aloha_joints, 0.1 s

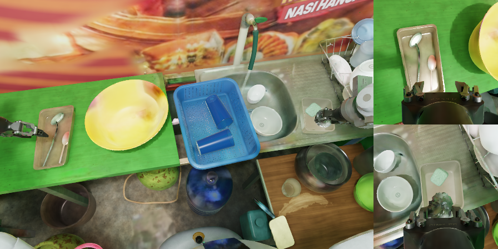R joints -91 -37 21 107 149 -26 24, 428 -483 220, 28 -11 -95, -32 -95 2, 50. L joints 113 55 -7 -67 -119 31 60, 495 498 278, 12 -29 -95, -21 -94 26, 69. Camera 103 66 1034, 43 -7 -90, -15 -99 0
[1.976, 0.956, -0.117, -1.166, -2.079, 0.539, 1.044, 0.68, -1.586, -0.649, 0.364, 1.875, 2.600, -0.449, 0.423, 0.49]

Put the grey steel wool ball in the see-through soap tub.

[1.976, 0.956, -0.117, -1.166, -2.079, 0.539, 1.044, 0.69, -1.699, -0.637, 0.427, 1.786, 2.574, -0.450, 0.388, 0.43]
